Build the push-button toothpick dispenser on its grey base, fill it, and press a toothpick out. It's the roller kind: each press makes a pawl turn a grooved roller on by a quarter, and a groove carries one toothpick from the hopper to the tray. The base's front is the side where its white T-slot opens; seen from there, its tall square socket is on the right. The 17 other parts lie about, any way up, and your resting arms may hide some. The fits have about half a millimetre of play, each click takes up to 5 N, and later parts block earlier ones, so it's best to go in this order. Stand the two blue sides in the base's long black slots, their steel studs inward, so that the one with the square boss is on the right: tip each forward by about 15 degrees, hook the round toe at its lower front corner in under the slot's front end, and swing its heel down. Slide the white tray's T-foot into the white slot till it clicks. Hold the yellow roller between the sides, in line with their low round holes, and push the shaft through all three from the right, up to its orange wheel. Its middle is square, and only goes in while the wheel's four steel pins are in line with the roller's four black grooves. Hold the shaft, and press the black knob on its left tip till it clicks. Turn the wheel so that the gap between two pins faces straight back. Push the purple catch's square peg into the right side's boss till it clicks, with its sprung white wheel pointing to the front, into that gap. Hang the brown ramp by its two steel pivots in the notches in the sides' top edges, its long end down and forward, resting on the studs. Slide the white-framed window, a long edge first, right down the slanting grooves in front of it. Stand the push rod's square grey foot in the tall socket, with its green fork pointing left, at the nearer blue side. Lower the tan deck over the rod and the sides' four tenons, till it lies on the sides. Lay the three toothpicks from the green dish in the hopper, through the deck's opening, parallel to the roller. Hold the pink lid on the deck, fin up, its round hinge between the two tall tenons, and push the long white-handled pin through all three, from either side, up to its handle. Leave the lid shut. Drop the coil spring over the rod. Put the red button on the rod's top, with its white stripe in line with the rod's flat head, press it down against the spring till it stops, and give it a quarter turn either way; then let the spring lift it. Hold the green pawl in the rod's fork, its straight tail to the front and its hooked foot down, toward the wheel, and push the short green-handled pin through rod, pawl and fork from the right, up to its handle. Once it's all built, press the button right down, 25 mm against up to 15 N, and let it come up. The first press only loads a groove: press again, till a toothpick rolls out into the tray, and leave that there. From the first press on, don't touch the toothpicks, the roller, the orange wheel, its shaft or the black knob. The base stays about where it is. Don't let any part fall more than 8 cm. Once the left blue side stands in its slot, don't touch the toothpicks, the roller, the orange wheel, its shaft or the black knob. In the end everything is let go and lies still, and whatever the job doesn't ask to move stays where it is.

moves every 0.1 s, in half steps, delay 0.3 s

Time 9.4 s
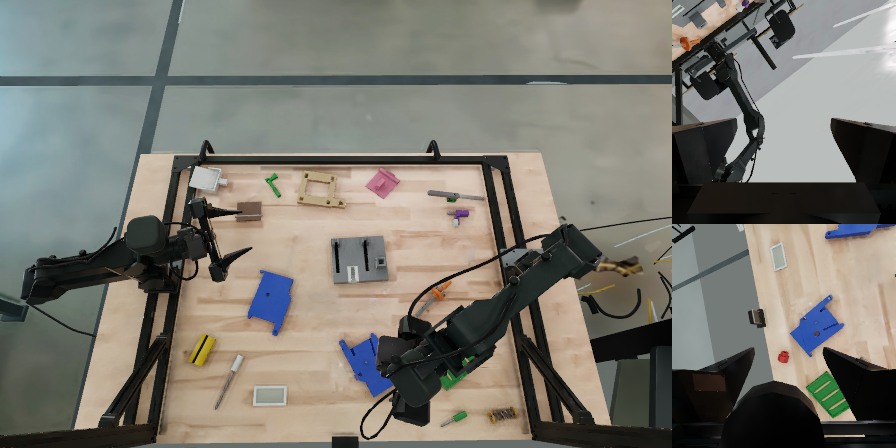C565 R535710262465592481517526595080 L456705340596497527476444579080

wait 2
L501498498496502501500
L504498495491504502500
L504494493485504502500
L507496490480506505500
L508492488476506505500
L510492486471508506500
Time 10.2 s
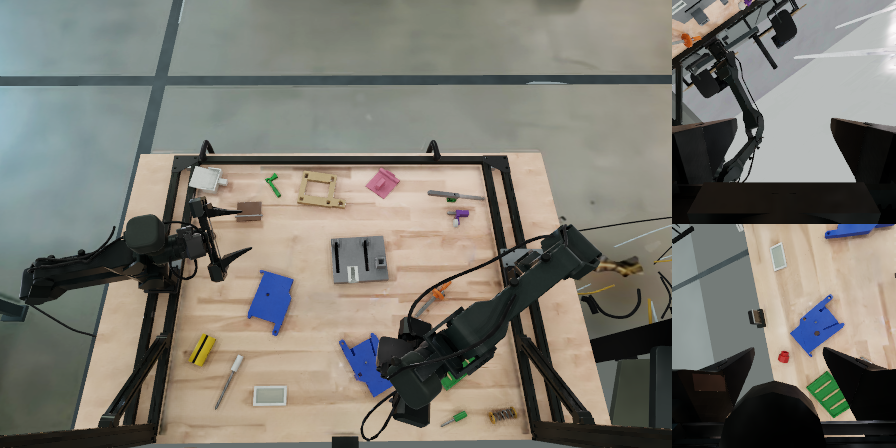C565 R535710262465592482517526595080 L457705339597498526477446581080

L511492482467508507500
L513492483464508510500
L518490480459508511500
L520490481457506513500
L523490477452506515500
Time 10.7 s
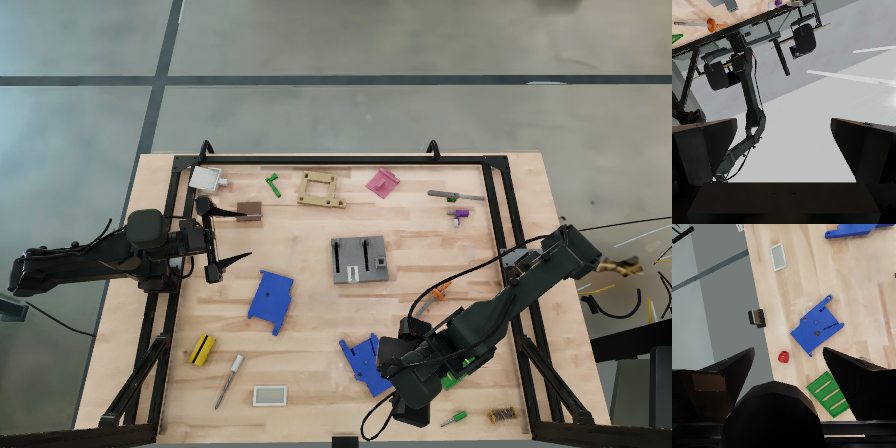C565 R535710262465592482517526595080 L459703336598508519485466593080

L526492476449504517500
L531492473447504518500
L534494474446502520500
L537496473443498523500
L539500472443496525500
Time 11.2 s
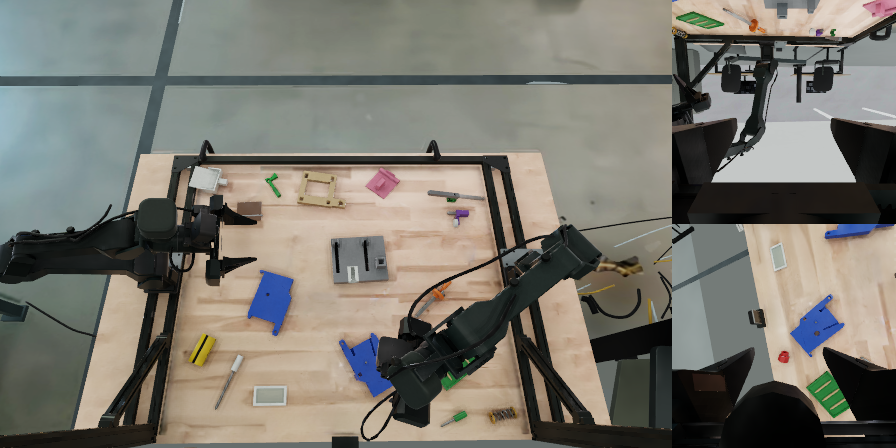C565 R535710262465592482517526595080 L464700330596526508491504600080

L542502470442492527500
L544506469441490531500
L547508468443488534500
L547512468443486534500
L549516466444484536500
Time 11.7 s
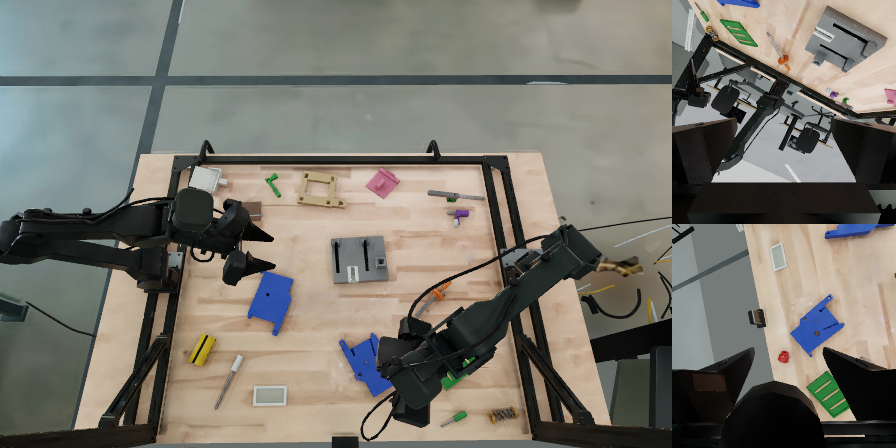C565 R535710262465592482517526595080 L474701322587548493481548586080

L549520466445480538500
L549526466449478541500
L547530466451476542500
L547534466452474543500
L545536465454474543500
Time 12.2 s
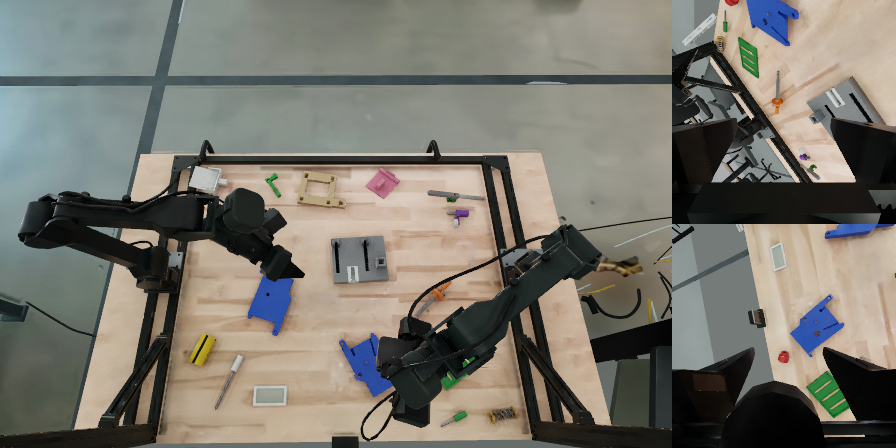C565 R535710262465592482517526595080 L485703315574564479455570555080

L543540465458472544500
L541544464460472545500
L539546465465470544500
L535548466468470545500
L530548467471472544500
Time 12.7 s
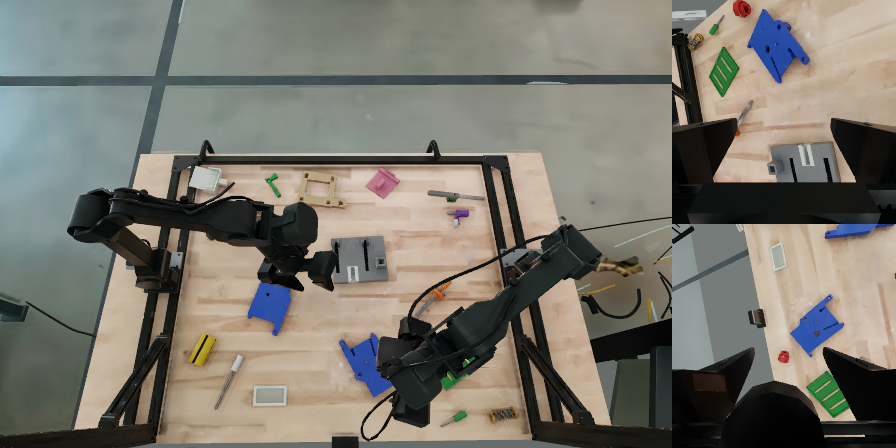C565 R535710262465592482517526595080 L497712305551578465419558510080

L527548470473472542500
L523548471478472540500
L522546473481474538500
L518546474481476536500
L514542479484478533500
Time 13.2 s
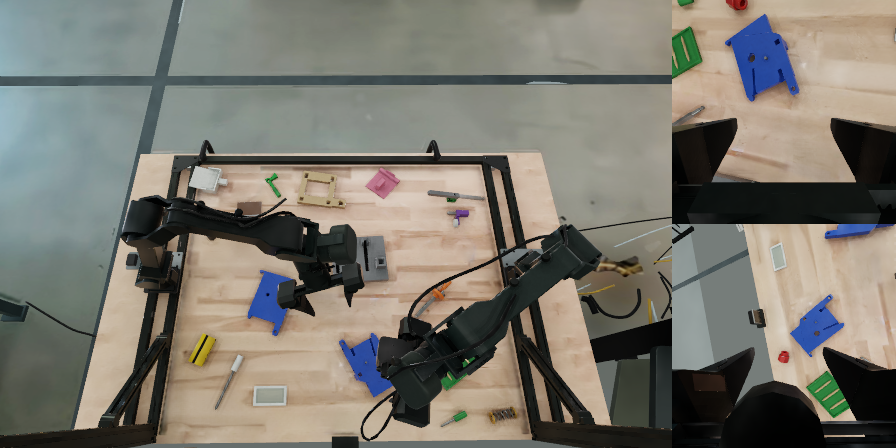C565 R535710262465592482517526595080 L505724298531584455406523476080

L511538482487480530500
L509532482491484524500
L506528485492486521500
L504524487495488517500
L503518490496492513500
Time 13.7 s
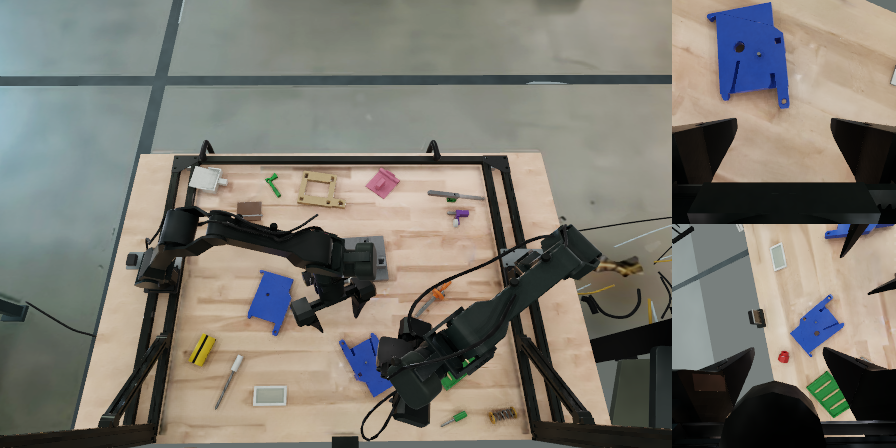C565 R535710262465592482517526595080 L509735292517585450410492457080

L501512496497496510500
L501506498
hold
hold
hold
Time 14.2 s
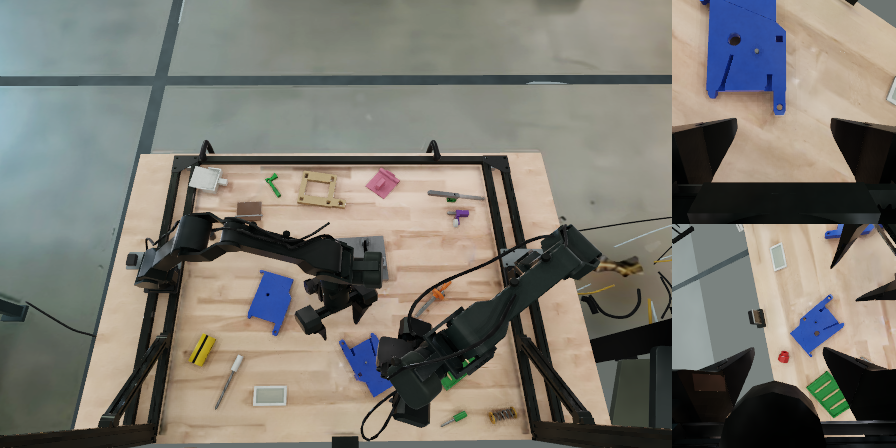C565 R535710262465592482517526595080 L510739290511585448415481451080

hold
hold
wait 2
L502512494501500498460
L504524487500500500460
L506532485500500500463
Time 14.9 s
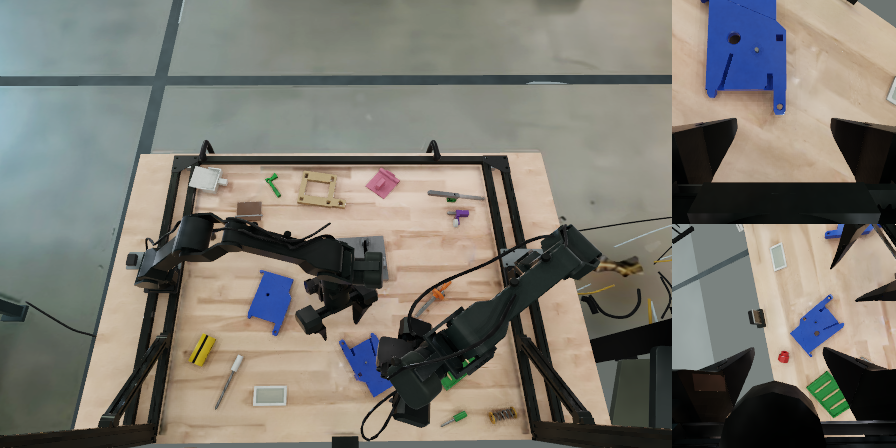C565 R535710262465592482517526595080 L510739290510585448415480451080

L506530487500500500483
L506530487500500500493
L504532487
L502530486
L504524487
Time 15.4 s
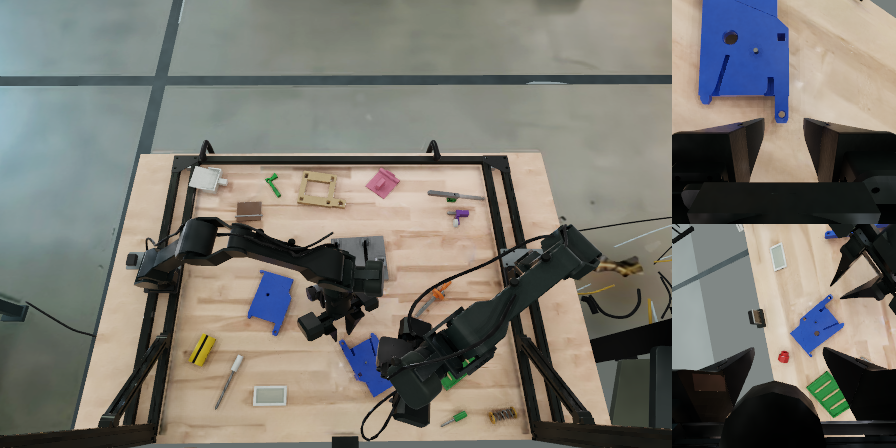C565 R535710262465592482517526595080 L511745287511585448415481451032

L503516490
L502510492
L502510494
L500512494
L500512494
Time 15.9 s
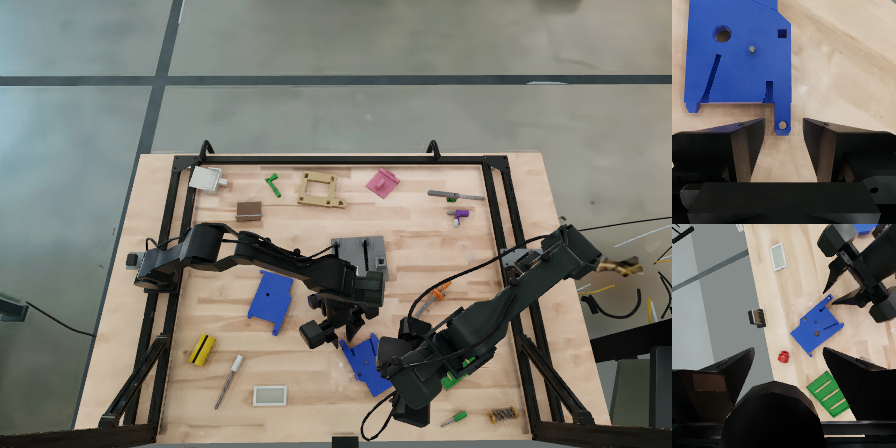C565 R535710262465592482517526595080 L512751284511585448415480451031

L502508494
L501508496
L502508494
L501508496
hold
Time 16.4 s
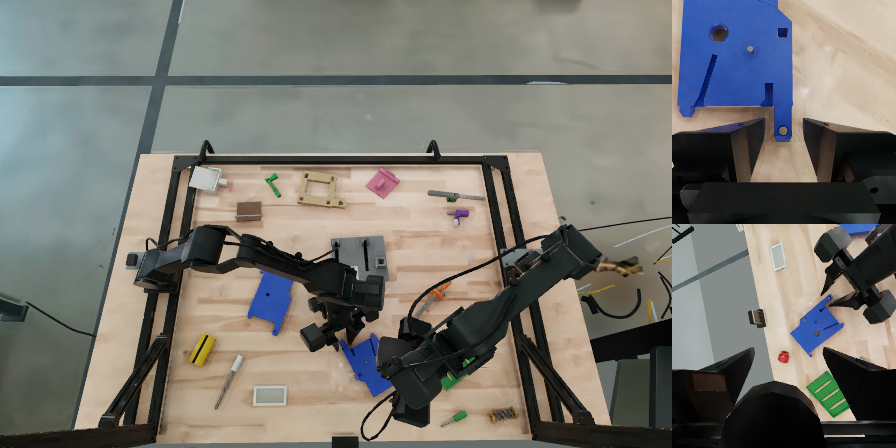C565 R535710262465592482517526595080 L512753283511585448415480451031

hold
L500500500500500500468
L500500500500500500468
L500500500501500498481
L500498500501500498486
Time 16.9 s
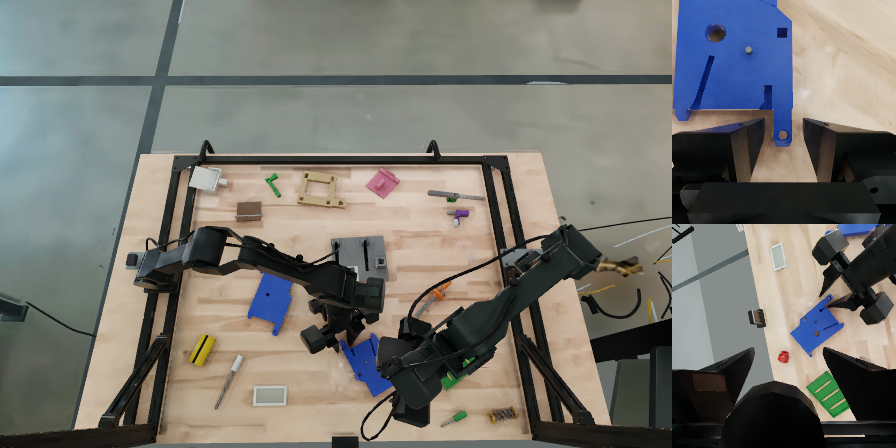C565 R535710262465592482517526595080 L512755282510585448415480451025

L498500499500500500486
L500500500500500500486
hold
hold
hold
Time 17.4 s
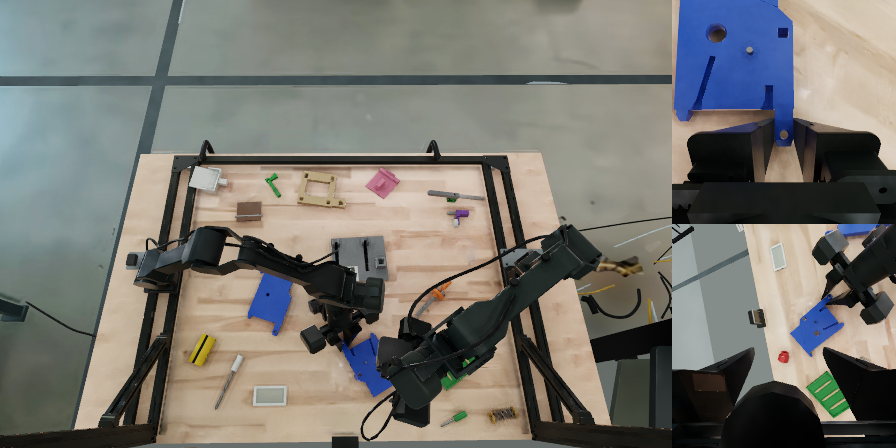C565 R535710262465592482517526595080 L512755282511585448415481451014

hold
hold
hold
L498486499
L500472500
L500478500
L500492500
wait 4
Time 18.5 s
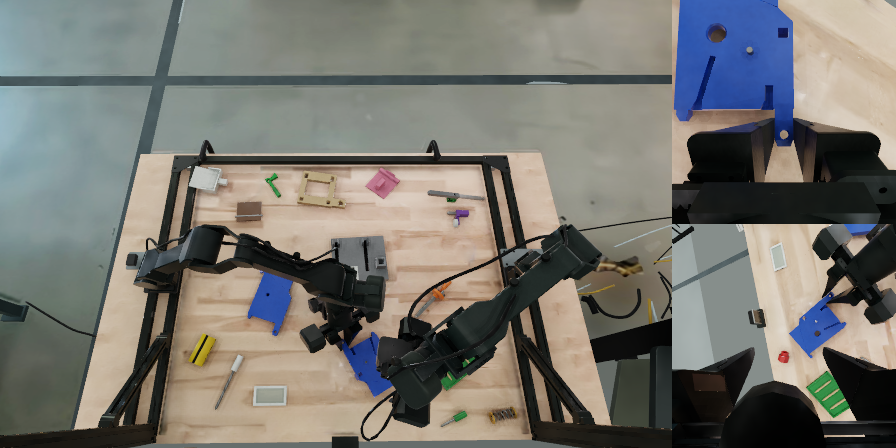C565 R535710262465592482517526595080 L512751282511585448415481451014

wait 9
L501498502
L503494505501504496490
L505488512505508489490
L505484518507514481490
L506480523509518476490
L509474527512522472490
L509470534515524469490
L508466538519526464490
L507466540521528462490
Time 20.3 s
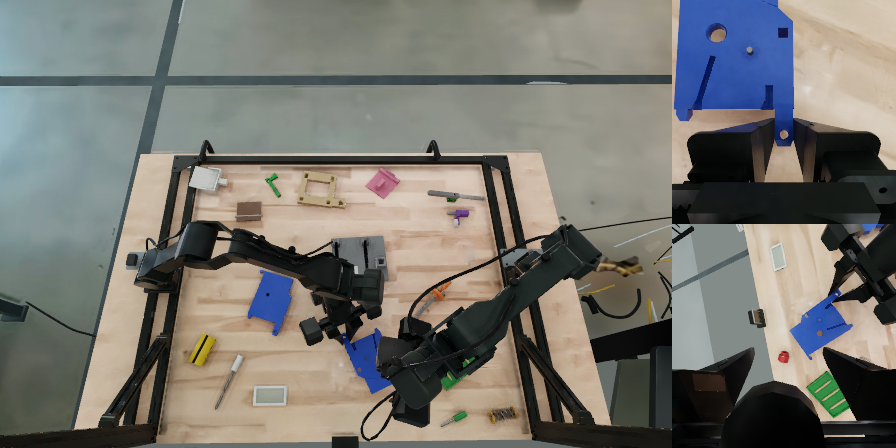C565 R535710262465592482517526595080 L514747285517585451409495460014

L508462544524530461490
L507458548526532460490
L503458549530534461490
L501458548534534460490
L500458552536532460490
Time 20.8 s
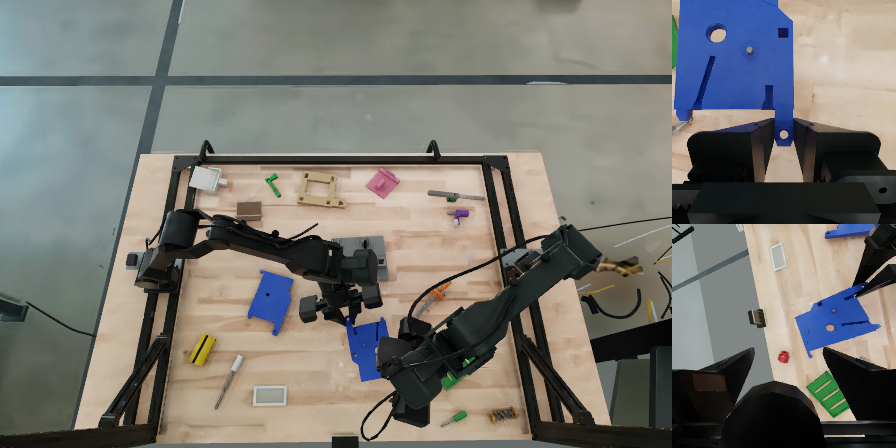C565 R535710262465592482517526595080 L516739295533585458406530486014

L498458551538532463490
L496456551539532465490
L494456548541530466490
L493458548542528468490
L493462548541526472490
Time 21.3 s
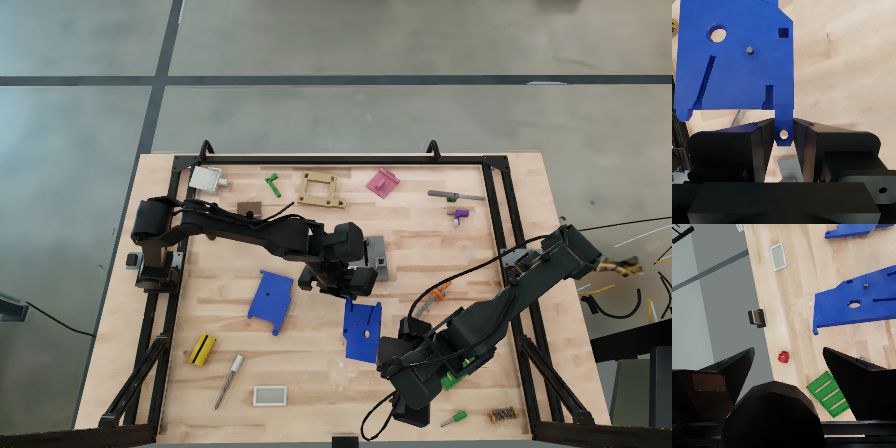C565 R535710262465592482517526595080 L516729306549581469420556521014

L489464545538522476490
L488466540537520479490
L488470534535518481490
L491474533532516484490
L490478528527512487490
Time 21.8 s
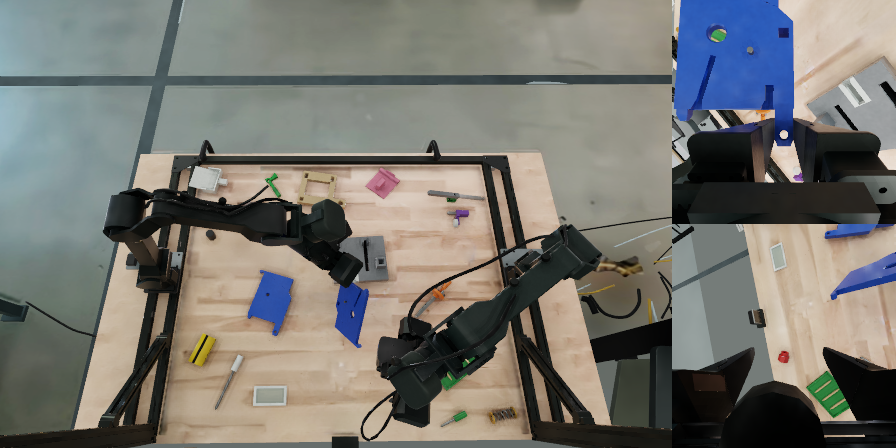C565 R535710262465592482517526595080 L514718319564574483448559561014

L491482523524508490490
L494488515516506494490
L497492510509504496490
L499496504
hold
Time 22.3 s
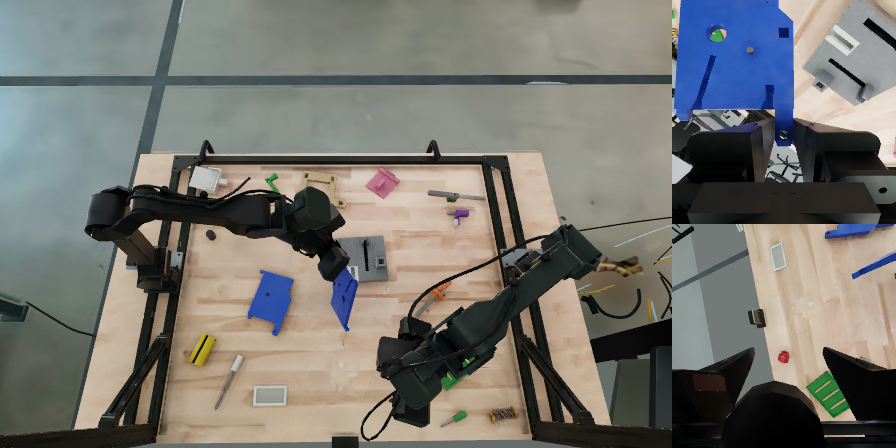C565 R535710262465592482517526595080 L512713326572569491463548579014

hold
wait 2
L503500505502502499490
L509500511511506497490
L519500522523510492490
L529500531533512487490
